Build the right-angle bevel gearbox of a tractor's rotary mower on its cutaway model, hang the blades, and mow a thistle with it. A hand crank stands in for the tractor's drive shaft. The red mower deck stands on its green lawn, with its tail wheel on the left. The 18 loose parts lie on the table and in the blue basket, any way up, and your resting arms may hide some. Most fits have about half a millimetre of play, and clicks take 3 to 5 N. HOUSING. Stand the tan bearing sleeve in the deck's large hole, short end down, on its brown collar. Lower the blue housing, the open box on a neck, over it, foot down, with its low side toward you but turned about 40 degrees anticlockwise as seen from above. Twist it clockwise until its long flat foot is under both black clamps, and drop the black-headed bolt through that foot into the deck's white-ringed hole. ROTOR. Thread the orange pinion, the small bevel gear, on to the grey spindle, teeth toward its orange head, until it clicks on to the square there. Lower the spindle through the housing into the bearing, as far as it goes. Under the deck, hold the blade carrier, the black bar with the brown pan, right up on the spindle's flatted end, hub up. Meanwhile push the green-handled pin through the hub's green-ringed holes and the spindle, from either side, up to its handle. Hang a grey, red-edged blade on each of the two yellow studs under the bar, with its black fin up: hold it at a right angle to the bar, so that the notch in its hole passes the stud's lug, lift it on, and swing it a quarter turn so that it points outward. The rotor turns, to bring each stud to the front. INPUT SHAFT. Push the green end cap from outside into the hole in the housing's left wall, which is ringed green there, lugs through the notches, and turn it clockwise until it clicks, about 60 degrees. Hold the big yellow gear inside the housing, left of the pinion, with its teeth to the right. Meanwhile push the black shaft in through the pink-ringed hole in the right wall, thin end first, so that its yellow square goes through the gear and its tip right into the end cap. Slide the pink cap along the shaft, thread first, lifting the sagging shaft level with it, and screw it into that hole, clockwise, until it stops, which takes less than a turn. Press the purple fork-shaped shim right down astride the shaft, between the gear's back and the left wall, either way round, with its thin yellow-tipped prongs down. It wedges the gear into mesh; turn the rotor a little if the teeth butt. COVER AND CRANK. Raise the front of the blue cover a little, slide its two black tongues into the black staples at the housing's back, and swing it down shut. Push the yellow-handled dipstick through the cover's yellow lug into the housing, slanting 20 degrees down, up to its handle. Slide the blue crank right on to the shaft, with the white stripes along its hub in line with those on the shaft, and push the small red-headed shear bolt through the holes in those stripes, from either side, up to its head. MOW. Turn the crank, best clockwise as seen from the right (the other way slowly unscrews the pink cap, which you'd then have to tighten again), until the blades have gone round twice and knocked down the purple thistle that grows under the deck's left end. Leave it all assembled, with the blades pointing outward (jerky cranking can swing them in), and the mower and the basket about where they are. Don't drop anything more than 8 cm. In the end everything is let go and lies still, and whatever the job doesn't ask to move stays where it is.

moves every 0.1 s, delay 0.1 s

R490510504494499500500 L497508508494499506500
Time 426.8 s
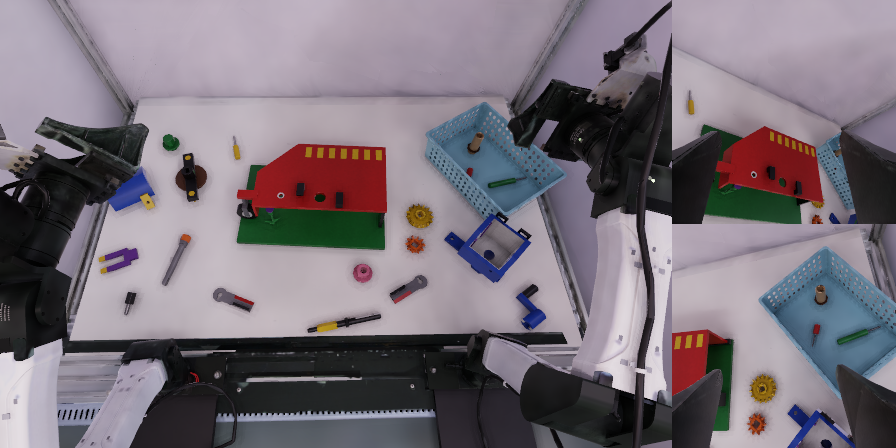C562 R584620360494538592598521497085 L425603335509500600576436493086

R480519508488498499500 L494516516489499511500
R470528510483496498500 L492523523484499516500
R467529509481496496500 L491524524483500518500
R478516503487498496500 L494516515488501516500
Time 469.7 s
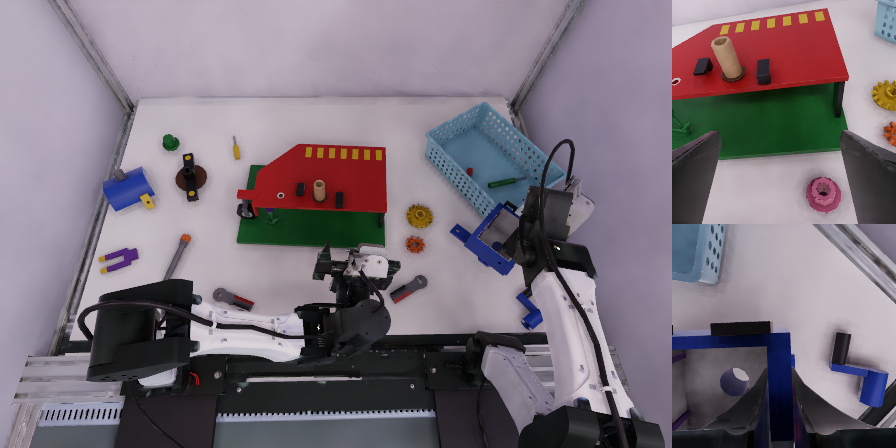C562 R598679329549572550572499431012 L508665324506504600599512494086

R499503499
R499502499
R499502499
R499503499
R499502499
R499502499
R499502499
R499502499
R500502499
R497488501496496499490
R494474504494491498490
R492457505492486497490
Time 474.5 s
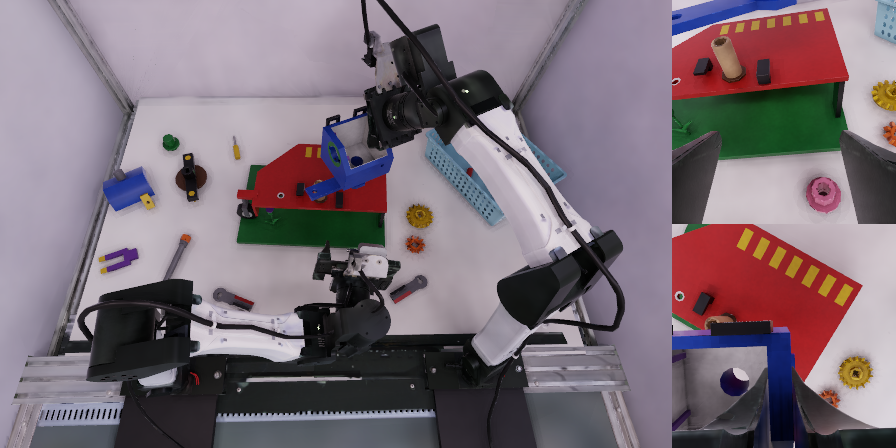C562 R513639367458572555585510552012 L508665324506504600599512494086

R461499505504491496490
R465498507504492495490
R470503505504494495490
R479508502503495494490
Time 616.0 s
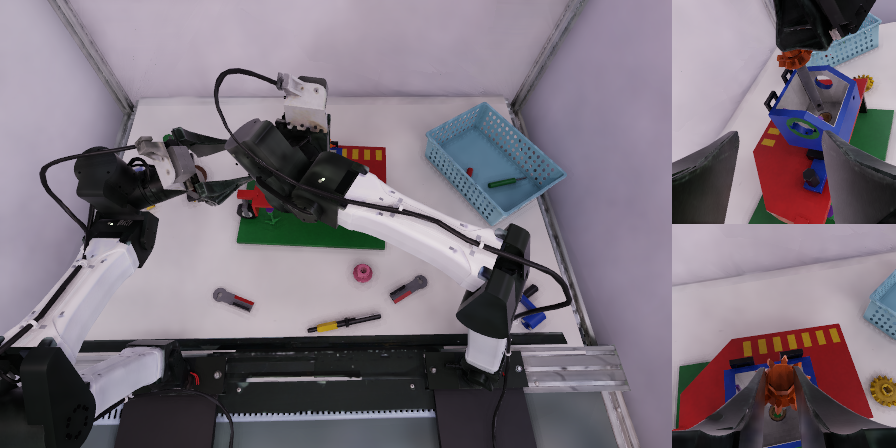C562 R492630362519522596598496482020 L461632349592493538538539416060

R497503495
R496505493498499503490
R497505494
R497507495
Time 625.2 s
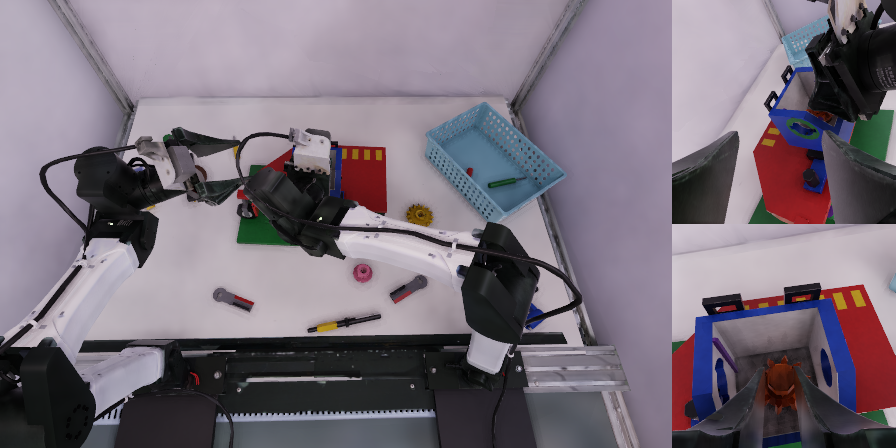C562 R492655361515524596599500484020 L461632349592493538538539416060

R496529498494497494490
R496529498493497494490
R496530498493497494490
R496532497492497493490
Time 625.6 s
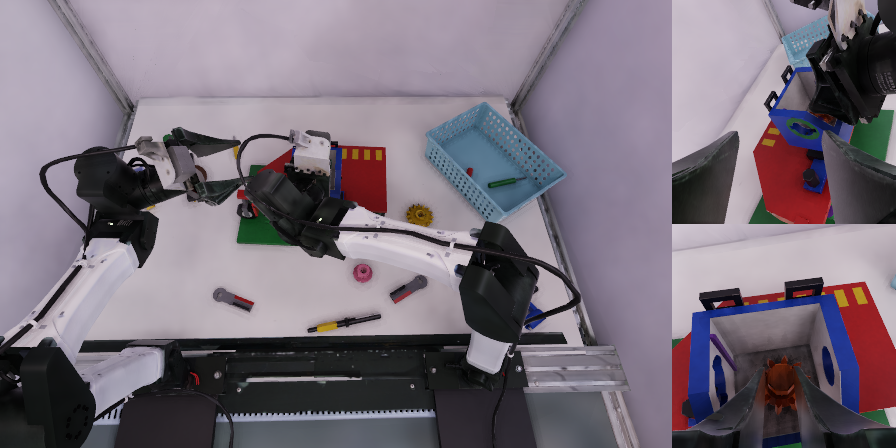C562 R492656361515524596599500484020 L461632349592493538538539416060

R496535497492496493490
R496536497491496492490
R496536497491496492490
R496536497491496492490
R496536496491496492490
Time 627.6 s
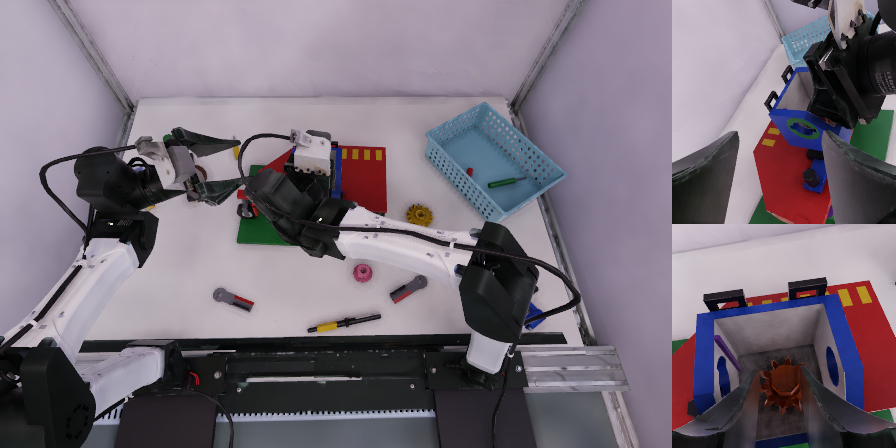C562 R491656360515525596599502484029 L461632349592493538538539416060

R497489486500499498500
R499489488
R500489491
R500489493
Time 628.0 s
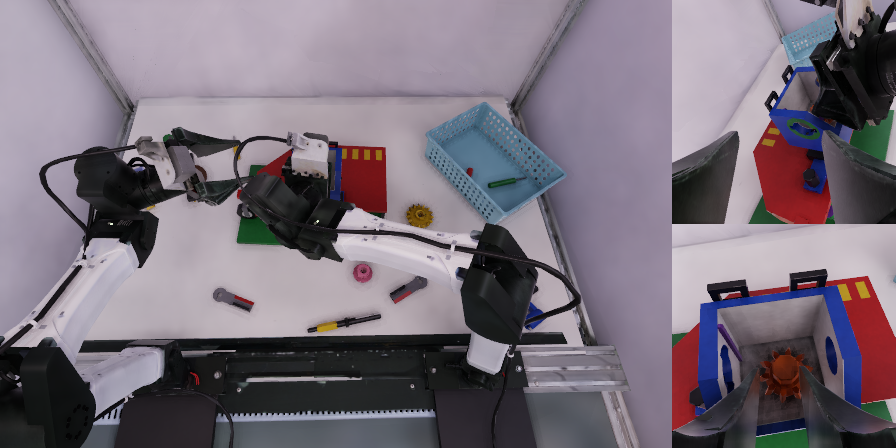C562 R490656358514526596599501485029 L461632349592493538538539416060

R500490494
R500490494
R500490494
R500490495
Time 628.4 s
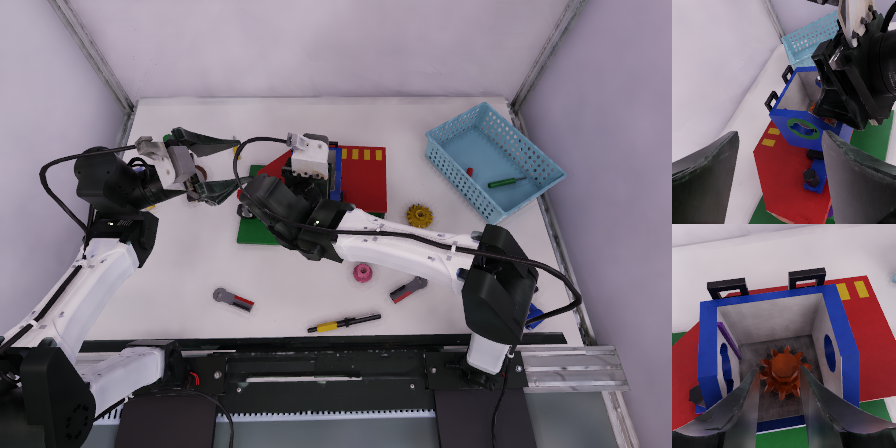C562 R490656357514526596599500485029 L461632349592493538538539416060

R500491497
R500492501
R501492502
R500492503
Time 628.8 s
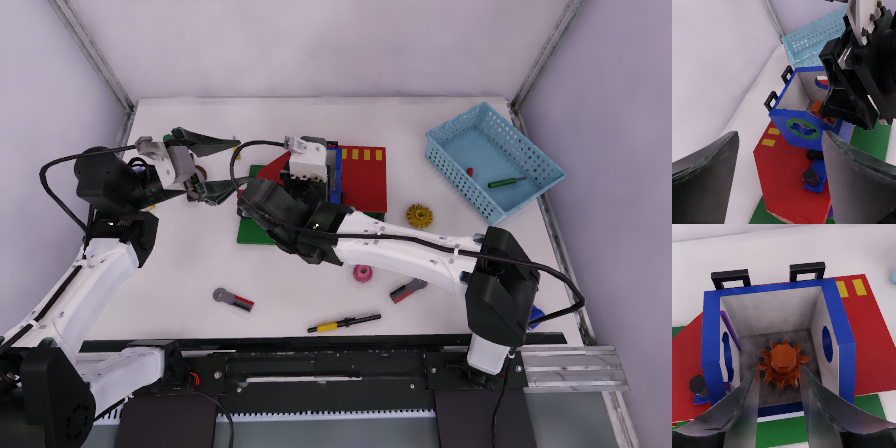C562 R490655356514526596599498486029 L461632349592493538538539416060

R500493503
R501494503
R501496502
R501497502
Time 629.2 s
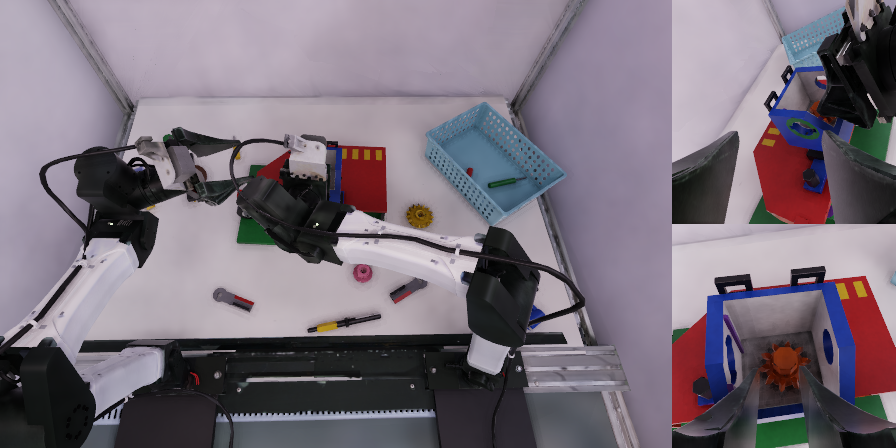C562 R490654356514525596599499486029 L461632349592493538538539416060

R501498502
R500499502
hold
hold
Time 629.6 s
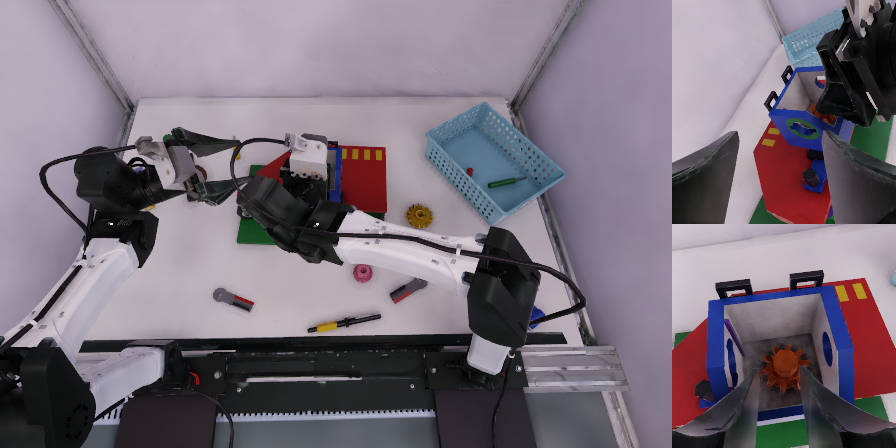C562 R490653356514524596599501486029 L461632349592493538538539416060

hold
hold
R503492497497499501500 L496500513495494498500
R505482495496499502500 L491500525490489496500
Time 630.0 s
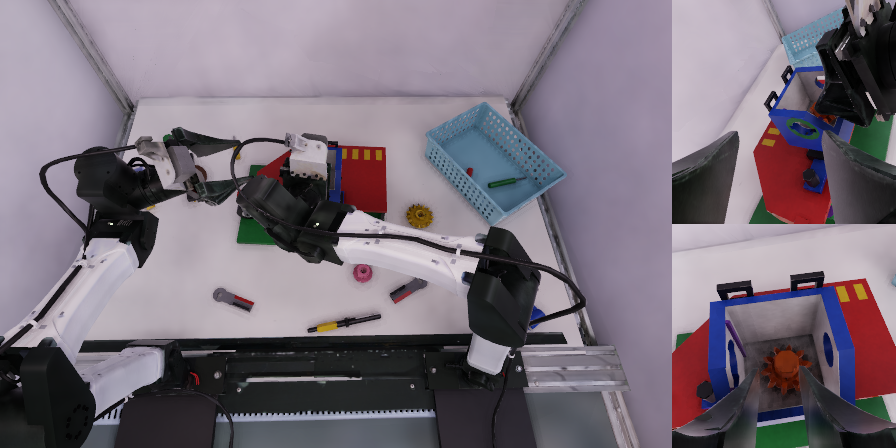C562 R490653356514524596599501486029 L461632349592493538538539416060

R506472498493495508500 L487506536485484495500
R507467502490492514500 L483517544479480494500
R511473507489487516500 L479528547475478494489
R512479511488484517500 L477532546474477494489
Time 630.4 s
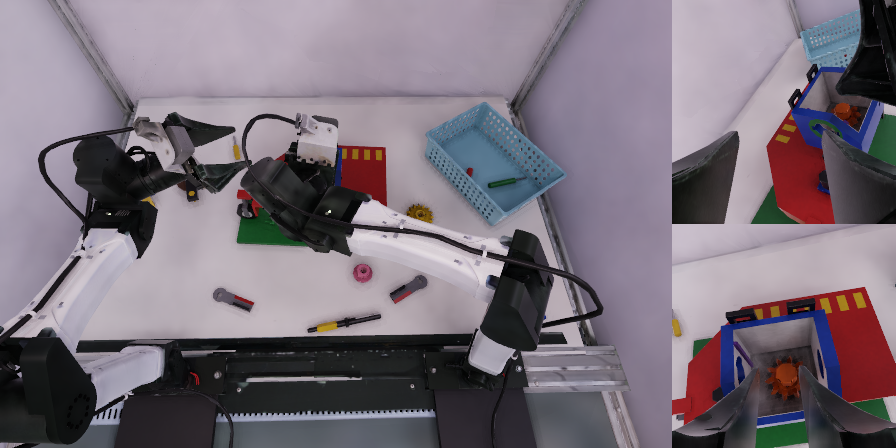C562 R493640358508528596598513488029 L457631358586494551550529418057

R516487509490481515500 L477531541476478495491
R518493508493479514500 L478531536478480495500
R514502505494480510500 L481527529482483496500
R515503503498479508500 L482527526484484497500
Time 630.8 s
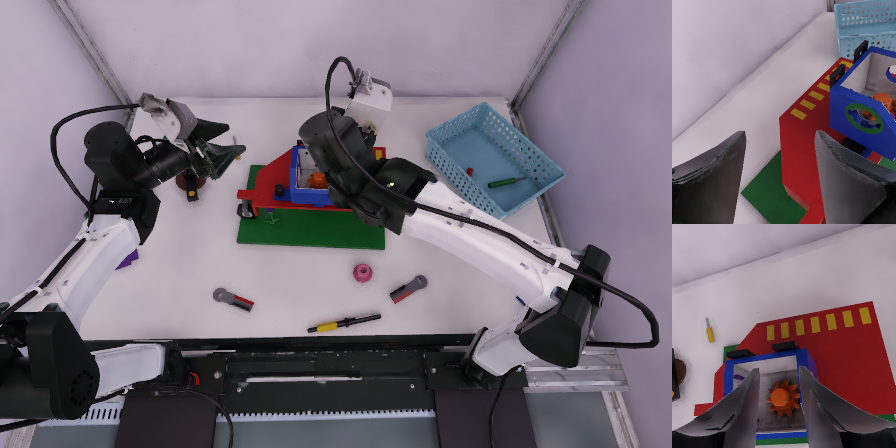C562 R504631362494533594595530496029 L452638368575502566565512425049

R516502502502479507500 L482526523485485498500
R521504501504479506500 L482526523485485498500
R524498500509478507500 L479530524484484498500
R523493499513477507500 L477533524483483498500
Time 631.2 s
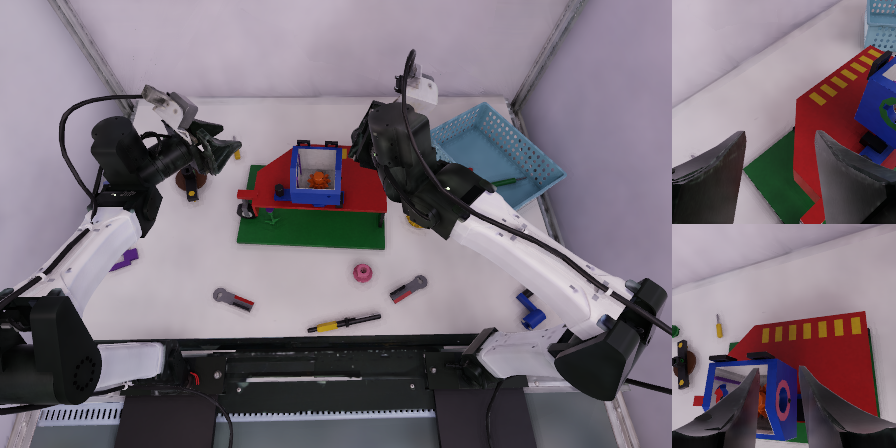C562 R516630364481529594592538507029 L447644374566509575575503434049

R511497498512478505500 L480530520485485499500
R508499498515477503500 L478532520484484499500
R507501499517475502500 L476533521484482499500
R512509497519473500500 L471537522482479499500
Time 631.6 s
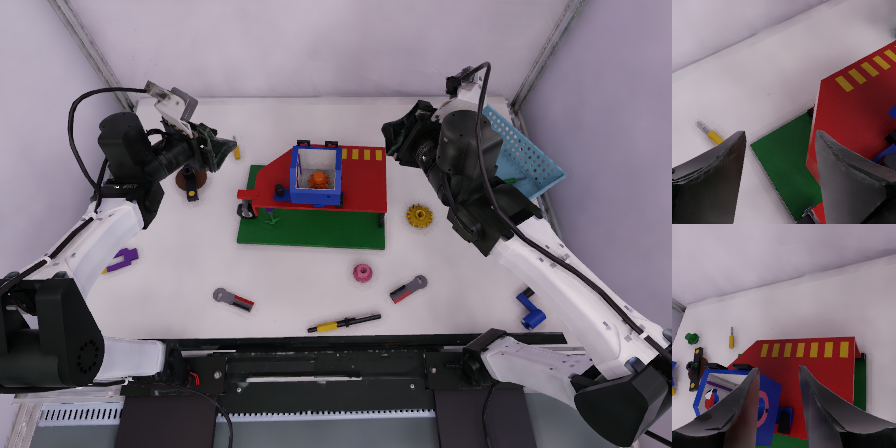C562 R527627363468515594588542523029 L442651379555520581583495445049

R516507495522473499500 L468541522481477500500
R511505490524471497500 L466542519480476500500
R507506486525469495500 L465542517481476501500
R507512480525468492500 L464542514481476502500
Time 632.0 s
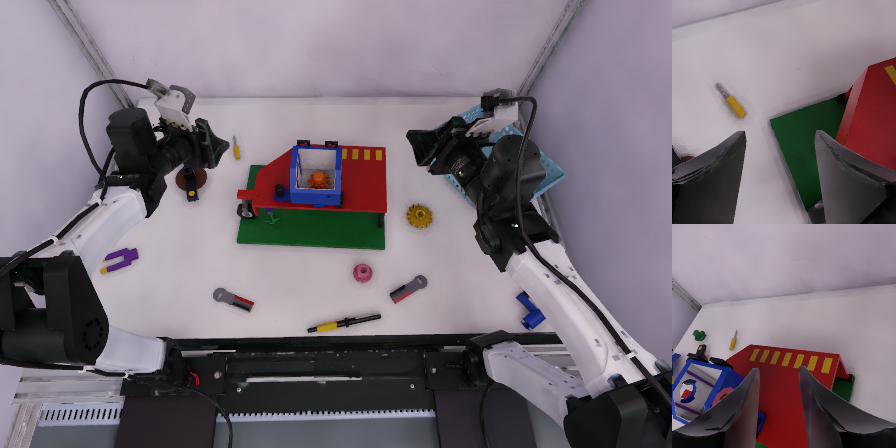C562 R539631364456499590583538541029 L433662385538535586592488464049

R508518475524468490500 L463542511482476502500
R499515476518473491500 L472532507486481502500
R498517471517474489500 L472531505487482502500
R498522468515475487500 L472530504487482503500
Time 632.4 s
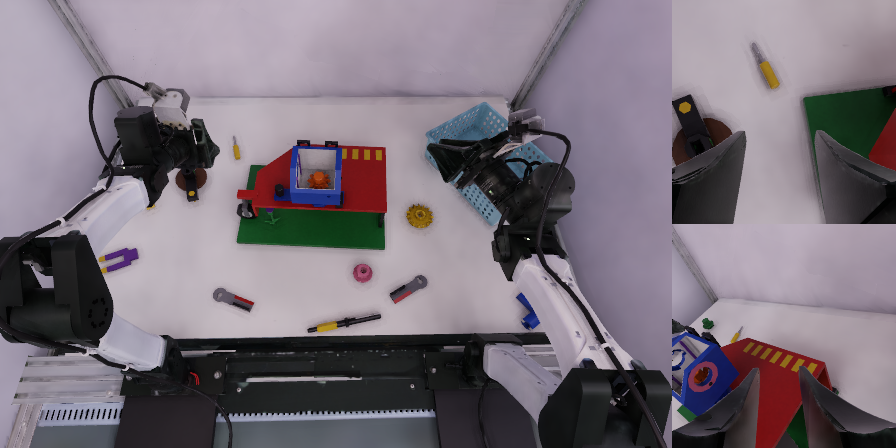C562 R546633360441486580576524560029 L425671387521548585598487483049

R500528471511479488500 L476526504489484502500
R504533471508481487500 L472531502487482503500
R499532471507481487500 L471532499487481504500
R498530474505484489500 L475527500489484503500
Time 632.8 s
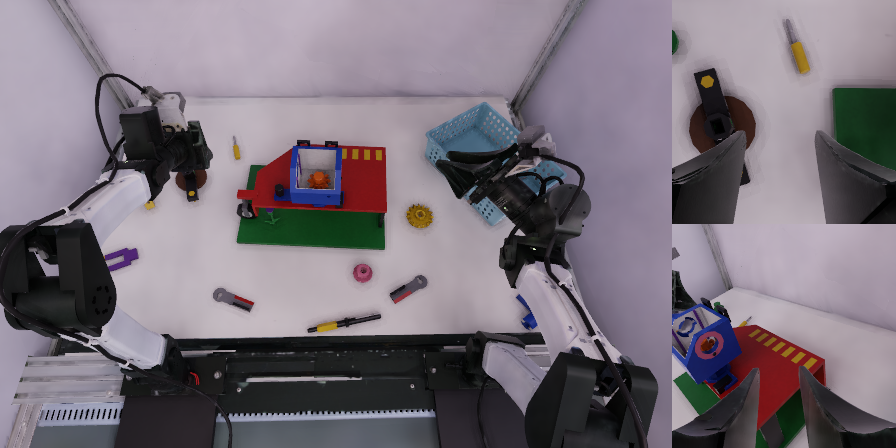C562 R549637353430483570569509572029 L419677387507558581599489499049

R498530478502486491500 L475526498490484504500
R496528481500488492500 L478523497491486503500
R497527483499489493500 L479521497492487504500
R498528485498491494500 L481519498493488503500
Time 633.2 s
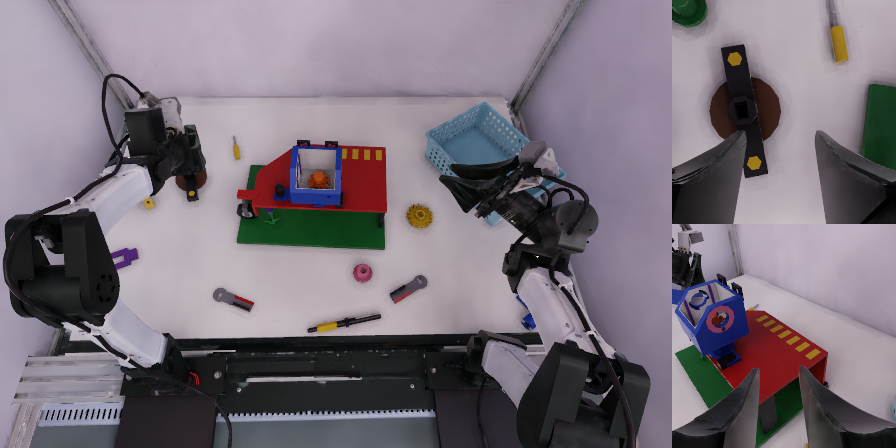C562 R551640349424484564564500577029 L413683387496565576599493511049

R497526488497492496500 L486515498494491502500
R496524491496493497500 L488514498495492502500
R496522494495494499500 L489512499496493502500
R496521496494495499500 L488513499496492502500
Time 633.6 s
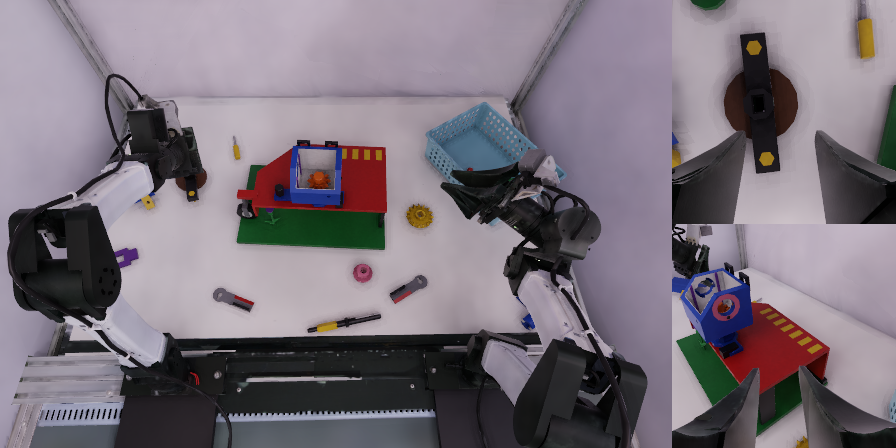C562 R551641347422485561562496578029 L410685386490568573598496517049

R497522496493496500500 L488514498495492502500
R497522496493496500500 L488514498495492502500
R498520497493496501500 L490512498496493501500
R499514499495497500500 L492510499497495501500
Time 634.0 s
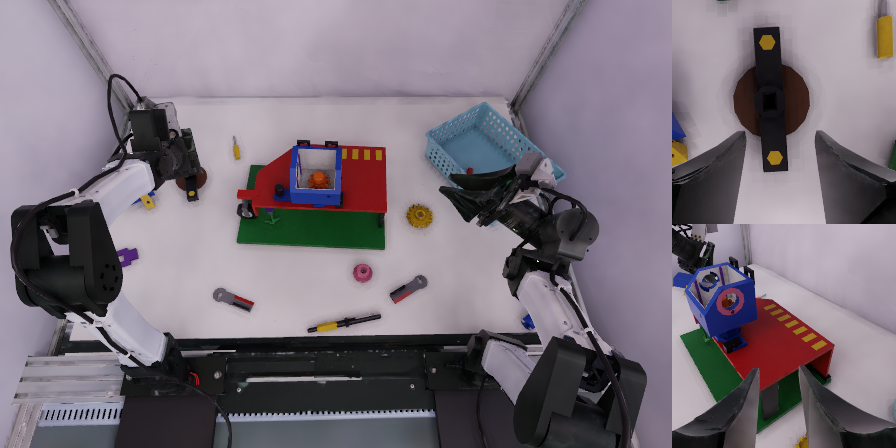C562 R550644346420487559560499580029 L408687385485570570598499522049

R499506499 L494509499498496500500
L495508500498497500500
R499498499 L496508501499497500500
R500498500 L496507501499497500500
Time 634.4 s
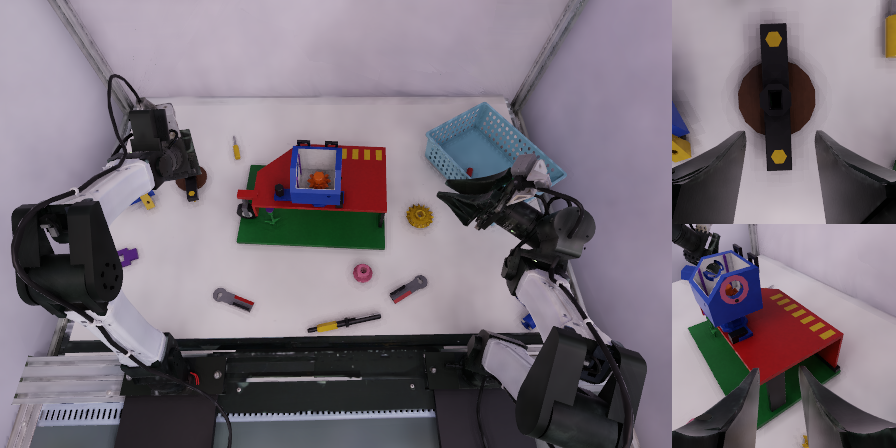C562 R550646346419489558558500581029 L407688385484571569597499523049

L497507501
L498504501
hold
hold
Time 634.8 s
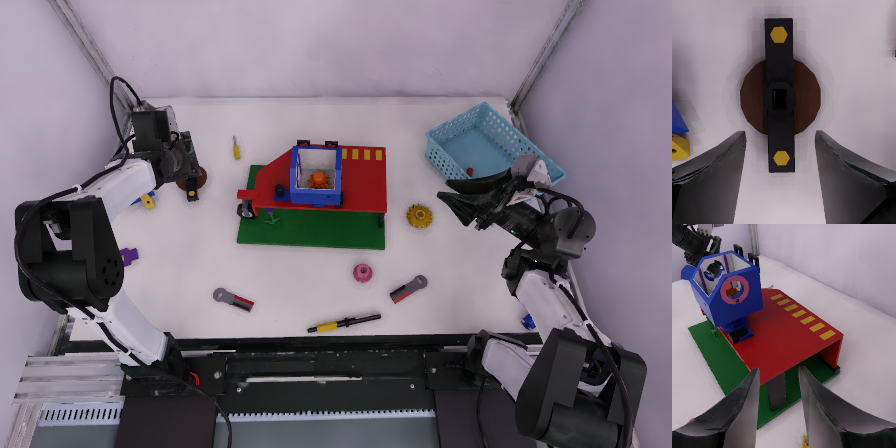C562 R550646345419489558558500581029 L407690385483572567597500526049

L500498501
L500498501
L500498501
hold
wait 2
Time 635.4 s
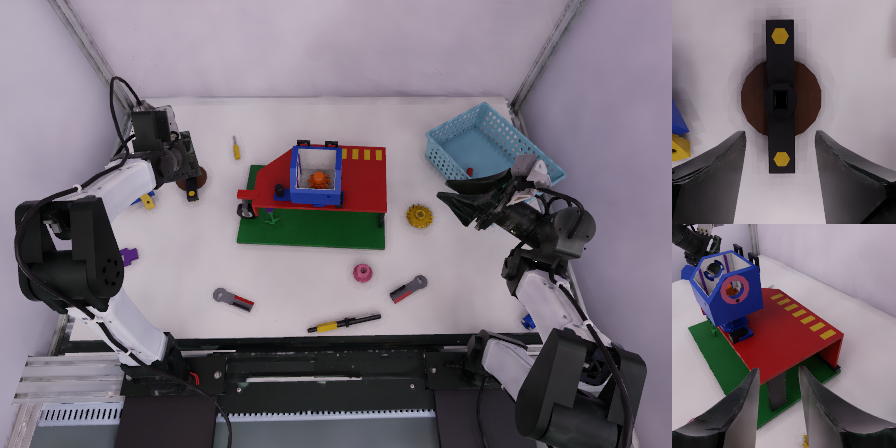C562 R550646345419489558558500581029 L407689385482571568597499526049

hold
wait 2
L499506507501502501500
L497511514502503502500
L497512515502503503500
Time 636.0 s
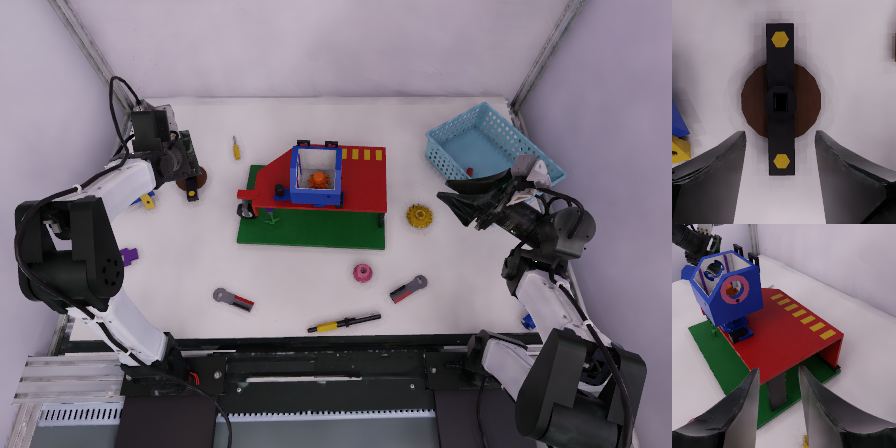C562 R550646345419489558558500581029 L406689386482570569597499526049

L498518513500502502500
L499516510
L500512510
L499511509500501500500
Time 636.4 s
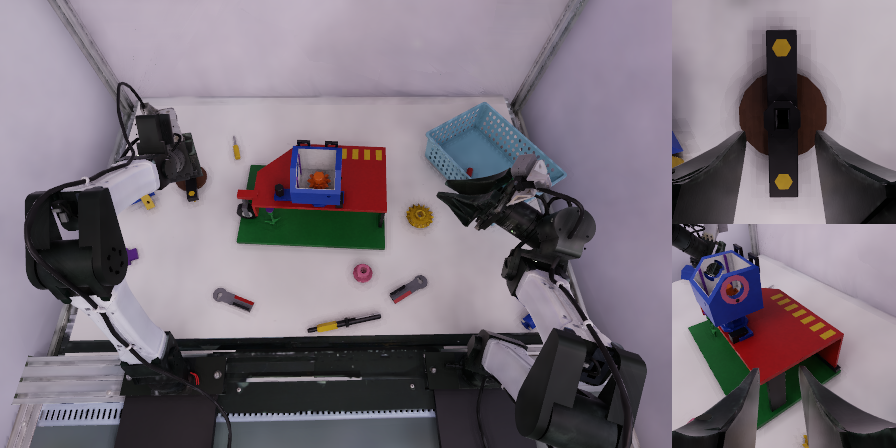C562 R550646345419489558558500581029 L405695389482570569597500526049

L499510508
L499508506
L500507507
L500506508
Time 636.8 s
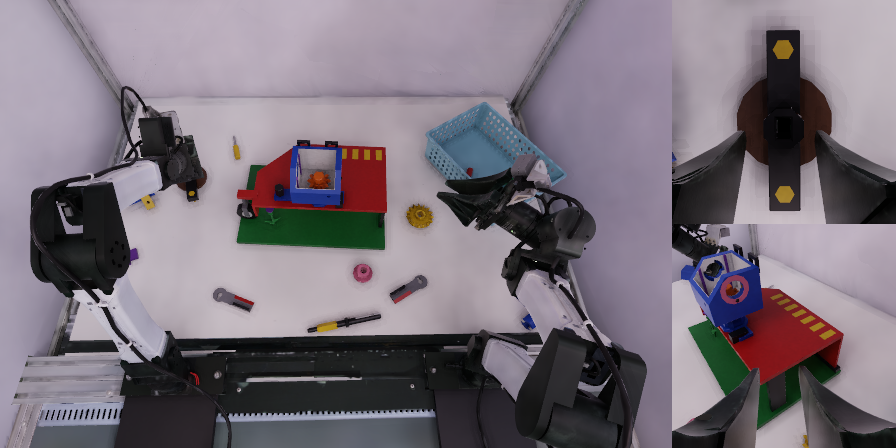C562 R550646346419489558558500581029 L405698389481571568597500526049

L500508508500501500500
L500507507
L500504506
L501501505
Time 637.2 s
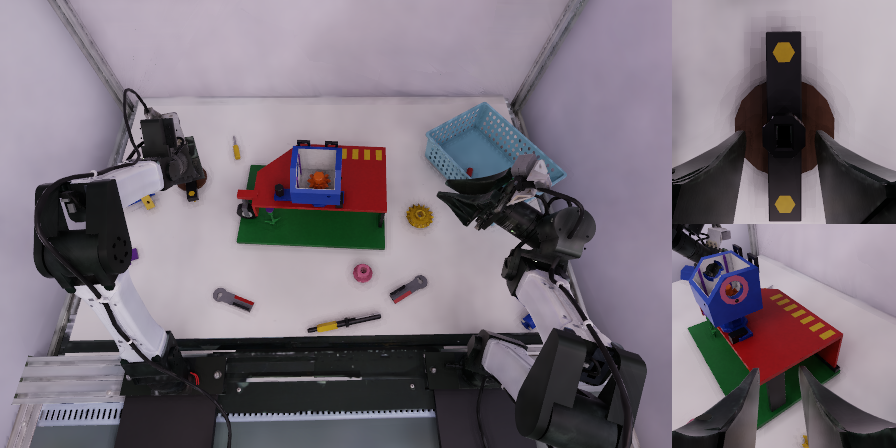C562 R550646346420489558559500581029 L404700390481571567596500526049

L501499505
L501500505
L501500504
L501500503
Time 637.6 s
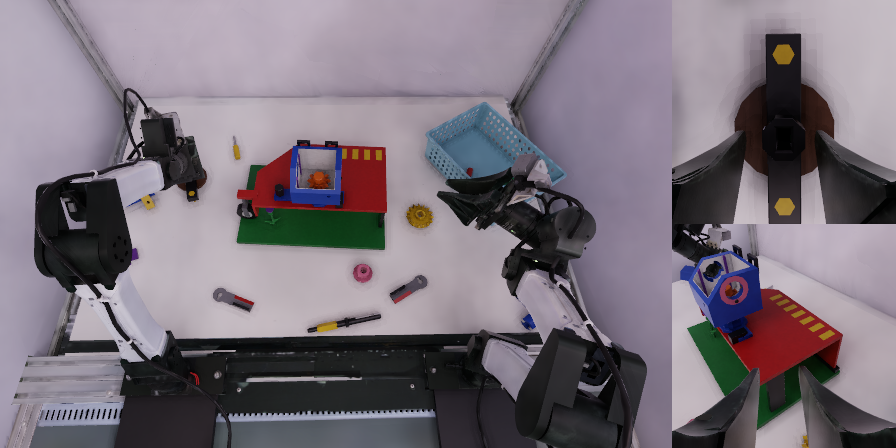C562 R550646346420488558559500581029 L404700391481571568596500526049

L501501501
hold
hold
hold
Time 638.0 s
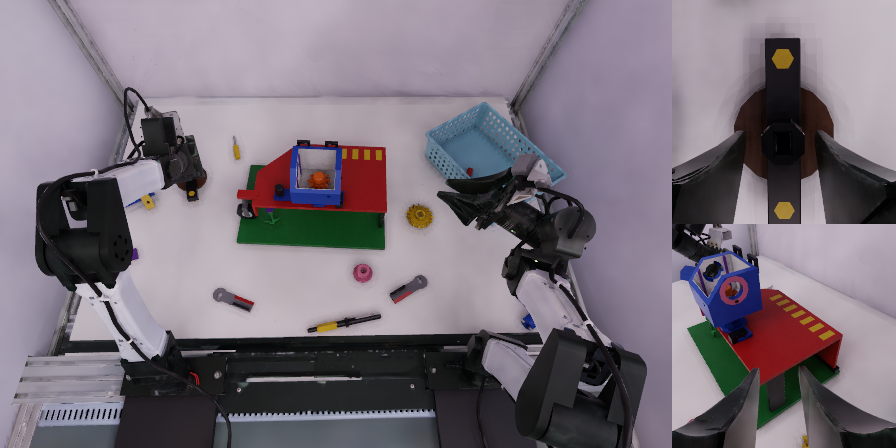C562 R550646346420488558559500581029 L404700391481571568597501526049

hold
hold
L501500500500500499460
L501500500500500499460
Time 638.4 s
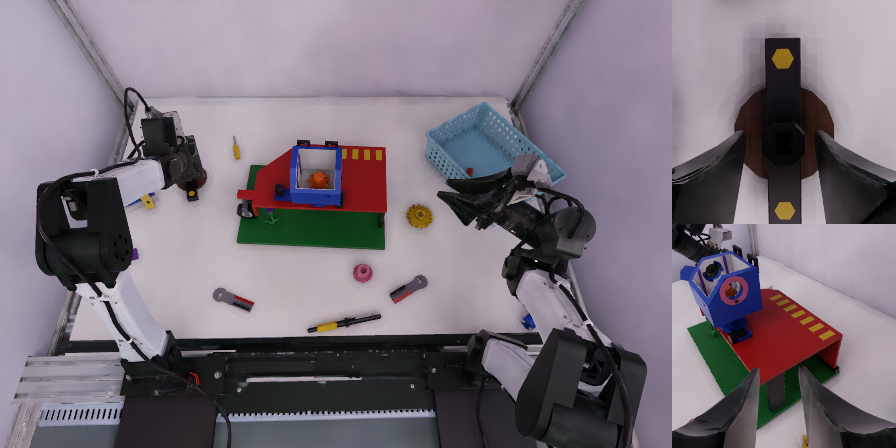C562 R550646346420488558559500581029 L404700391481571568597501526038

L501500500500500499463
L500501500500499500474
L500501500500499500473
L500500500500499500473
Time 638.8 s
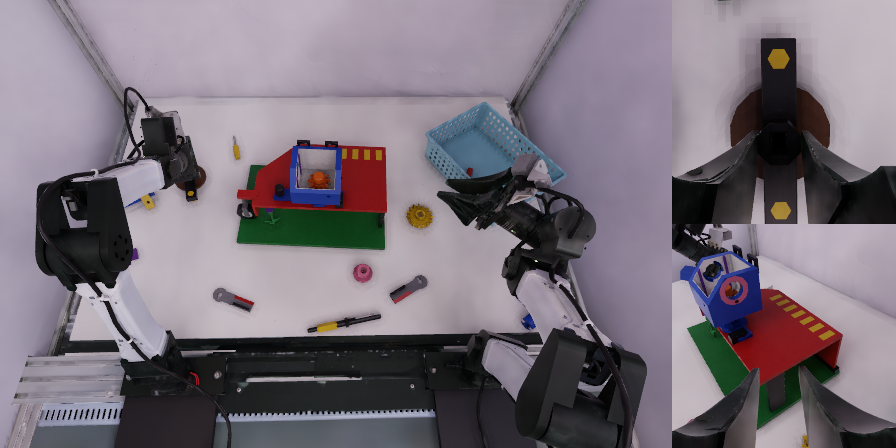C562 R550646346420488558559500581029 L404700391482571568597500525028

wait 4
L500492498
L500483496498500500490
L500474497499500500490
L500466500
L500462502503500500490
L500460502504500500490
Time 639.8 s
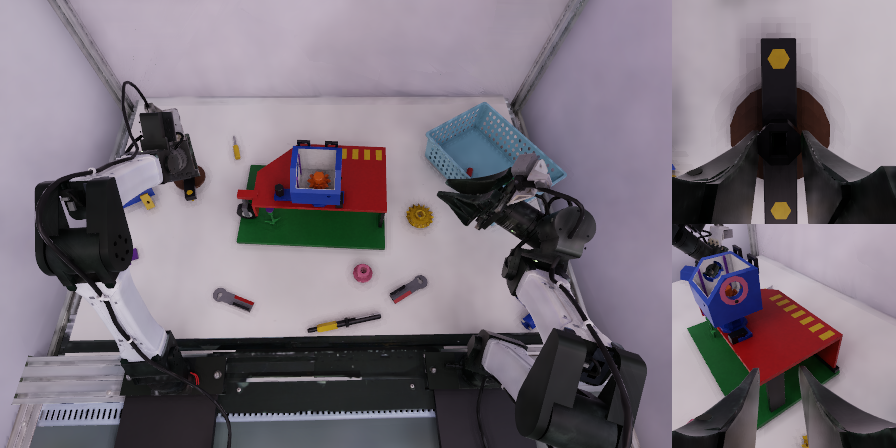C562 R550646346420488558559500581029 L404697391482573565597501525028

L500465500505500500490
L500469500505500500490
L500472500505500500490
L500474500505500500490
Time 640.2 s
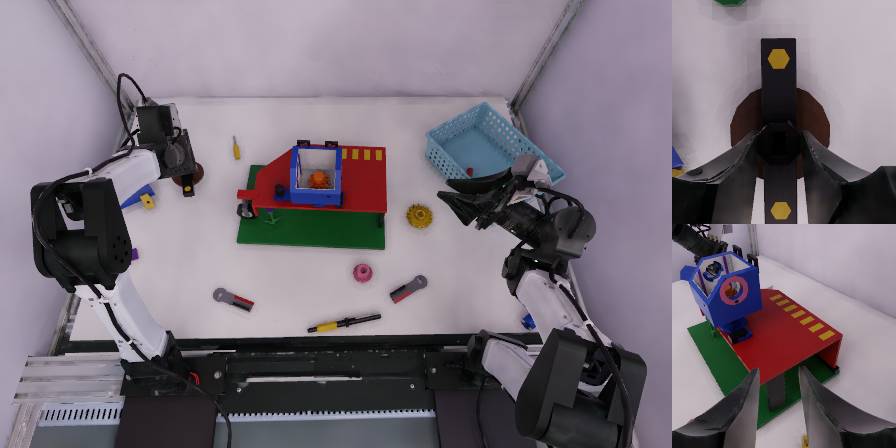C562 R550646346420488558559500581029 L404695391482574565597501525028

L500474501505500500490
L500473502505500500490
L500475502506500500490
L500480503505500500490
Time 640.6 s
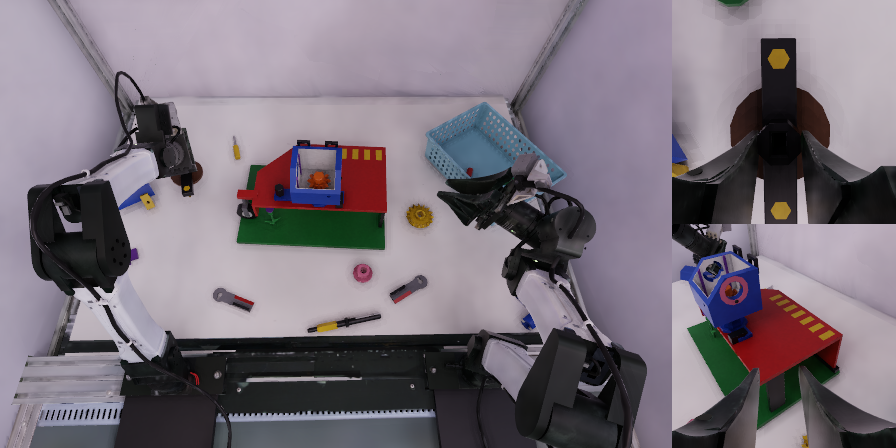C562 R550646346420488558559500581029 L404691391482572567597501525028

L500491502
hold
L500507501
L500506500
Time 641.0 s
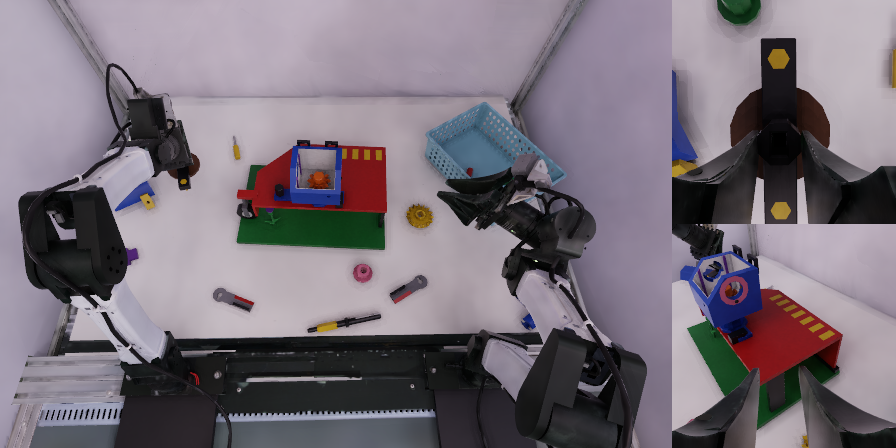C562 R550646346420488558559500581029 L404687392482570569597500525028

L500507500
L500506500
L500506500
L500506500
L500506500
L500506500
L500506500
L500505500
L500503500
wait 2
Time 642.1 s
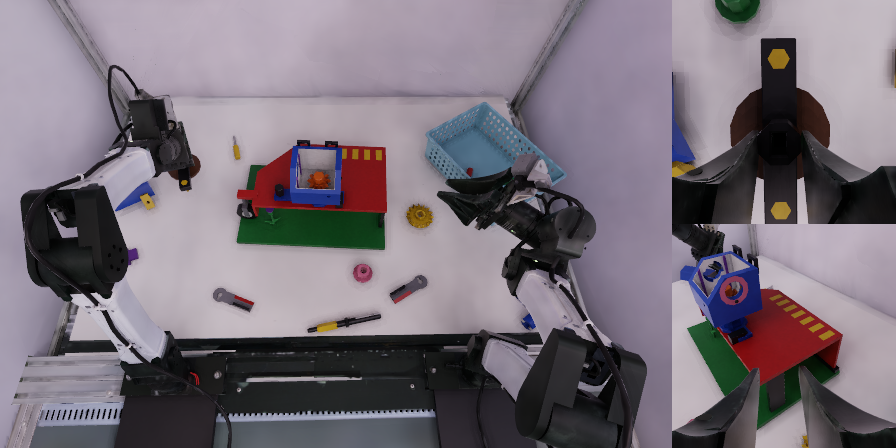C562 R550646346420488558559500581029 L404688392482570569597500525028

hold
L503502486498495499490
L506504472497490498490
L508503457496486497490
L507495447497483498490
L507482456500485499490
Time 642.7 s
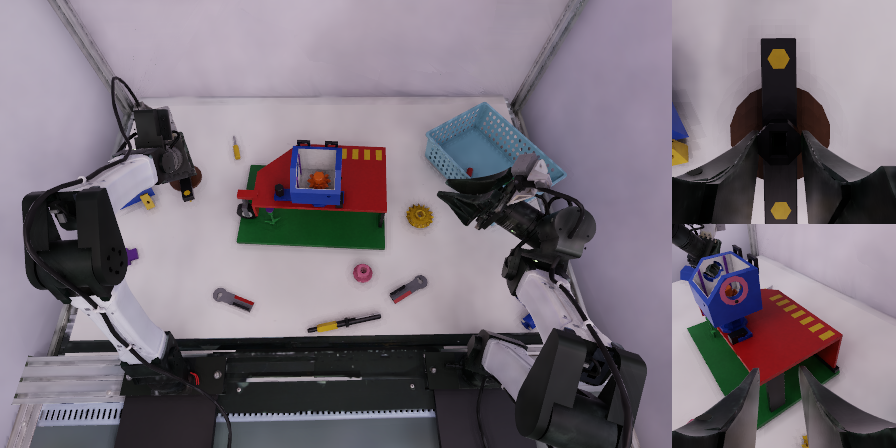C562 R550646346420488558559500581029 L405694383477575562594499535028

L505478457502485500490
L503484454501484501490
L501494458498487501490
L501498455497487501490
